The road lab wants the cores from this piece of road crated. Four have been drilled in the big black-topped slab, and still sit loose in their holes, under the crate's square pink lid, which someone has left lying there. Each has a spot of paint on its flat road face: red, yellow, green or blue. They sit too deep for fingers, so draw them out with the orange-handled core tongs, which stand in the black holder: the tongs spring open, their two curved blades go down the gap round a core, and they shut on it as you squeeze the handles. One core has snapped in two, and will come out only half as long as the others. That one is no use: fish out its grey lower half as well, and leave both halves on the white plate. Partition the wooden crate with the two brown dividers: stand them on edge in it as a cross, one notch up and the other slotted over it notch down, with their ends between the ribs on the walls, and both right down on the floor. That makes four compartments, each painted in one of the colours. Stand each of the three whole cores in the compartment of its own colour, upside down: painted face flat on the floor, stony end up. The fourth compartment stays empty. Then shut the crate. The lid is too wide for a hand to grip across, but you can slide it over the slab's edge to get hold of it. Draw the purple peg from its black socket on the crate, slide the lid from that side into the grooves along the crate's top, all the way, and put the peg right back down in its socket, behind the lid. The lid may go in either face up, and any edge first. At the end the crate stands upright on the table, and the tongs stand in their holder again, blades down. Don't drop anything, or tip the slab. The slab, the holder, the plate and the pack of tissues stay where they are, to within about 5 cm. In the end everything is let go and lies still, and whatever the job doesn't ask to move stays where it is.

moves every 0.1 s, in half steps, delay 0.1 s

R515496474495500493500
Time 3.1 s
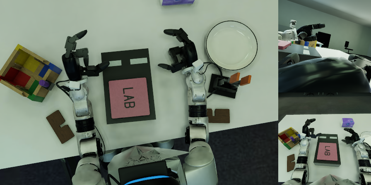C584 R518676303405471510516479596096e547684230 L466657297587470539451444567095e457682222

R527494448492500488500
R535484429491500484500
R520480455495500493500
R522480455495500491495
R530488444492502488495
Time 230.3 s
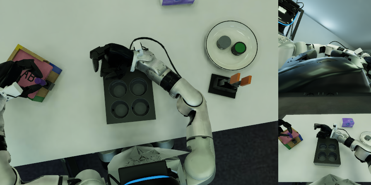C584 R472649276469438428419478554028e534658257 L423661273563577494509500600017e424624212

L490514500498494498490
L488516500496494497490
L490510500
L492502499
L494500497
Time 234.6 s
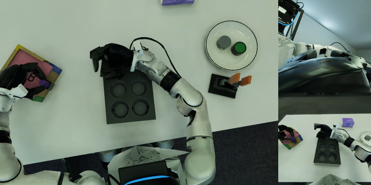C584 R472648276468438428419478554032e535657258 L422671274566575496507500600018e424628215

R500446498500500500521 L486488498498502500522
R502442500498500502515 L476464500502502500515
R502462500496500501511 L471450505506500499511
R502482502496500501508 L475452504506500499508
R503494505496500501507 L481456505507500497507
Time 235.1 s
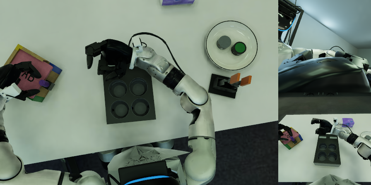C584 R471640275469439427418478553048e536654259 L417668273565576494506502600035e424628216

R503496505498502502506 L489470502504500499506
R503496505498502502505 L493474503504500499519
R503496505498502502505 L498474502504502499518
R503496505 L495472503504500499515
R502498502 L497470504504500499511
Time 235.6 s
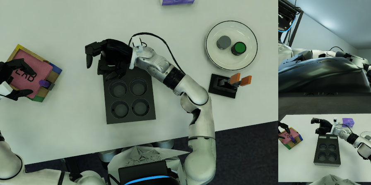C584 R471639276469439428419478554049e537653259 L416664273565575494506502600045e424628217

L495472503504500499509
L496472501504500499507
L498478502504500499506
L500482502504500499506
L498486502504500499505
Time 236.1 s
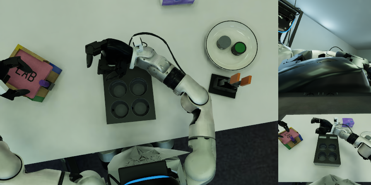C584 R472639276468438428419478554049e537653259 L415661273566575494506502600049e425627217

L498488502506500499505
L500488502506500499505
L502490500504500499505
L500492500502500500505
L500496500502500500505
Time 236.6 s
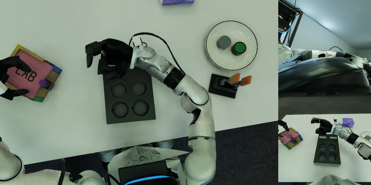C584 R472639276468438428419478554049e537653259 L415659274566575495506501600049e424627217

L498498500500500500505
L498498500500500500505
L500498500500500500505
L502502500500500500505
L502502500500500500505
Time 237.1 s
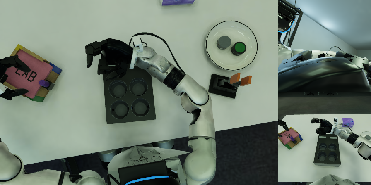C584 R472639276468438428419478554049e537653259 L415659274566575496507500600049e424627217

L500500500500500500505
L498500500500500500505
L498500500500500500505
L498500500500500500505
L502500500500500500505
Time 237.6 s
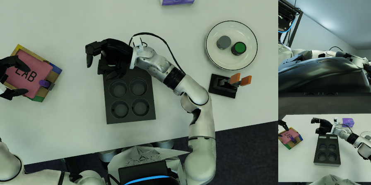C584 R472639276468438428419478554049e537653259 L415659274566575496506500600049e424627217

L502500500500500500505
L502502500500500500505
L498502500500500500505
L498502500500500502505
L498500500500500500505
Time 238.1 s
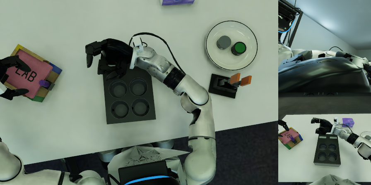C584 R472639276468438428419478554049e537653259 L415659274566575496506500600049e424627217

L502500500500500500505
L500500500500500500505
L500500500500500500505
L498500500500500500505
L500500500500500500505
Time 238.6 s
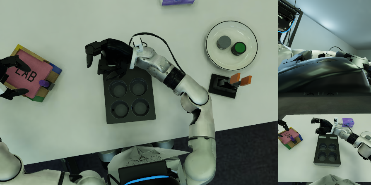C584 R472639276468438428419478554049e537653259 L415659274566575496506500600049e424627217

L500500500500500500505
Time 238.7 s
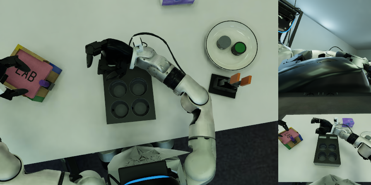C584 R472639276468438428419478554049e537653259 L415659274566575496506500600049e424627217

done
